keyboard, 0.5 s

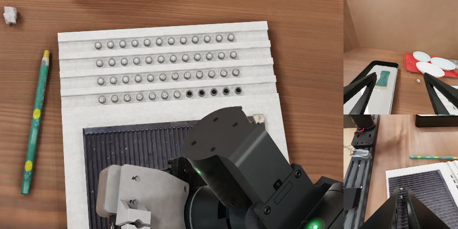R 7 677 118, -70 71 7, 8 -2 100, 14. L -254 552 242, -3 9 100, 99 -11 4, 95. Camera 730, 7 94 33, 100 -7 0

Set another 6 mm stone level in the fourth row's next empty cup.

R> a6 f6
